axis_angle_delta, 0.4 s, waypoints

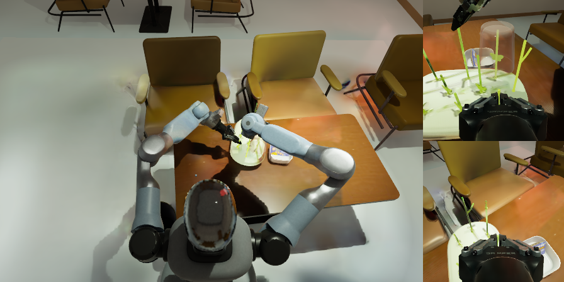R 628 -286 223, 59 -36 -72, -53 -85 0, 4. L 570 -170 122, -24 -75 -62, -95 30 1, 5. Camera -174 7 1234, 56 -1 -83, 0 -100 1

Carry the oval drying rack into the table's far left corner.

right position: 0.0 0.0 0.3; rotation: -0.05 -0.94 -0.33 0.4; gripper: 0.0
left position: 0.0 0.0 0.3; rotation: -0.85 -0.07 0.53 0.4; gripper: 0.0
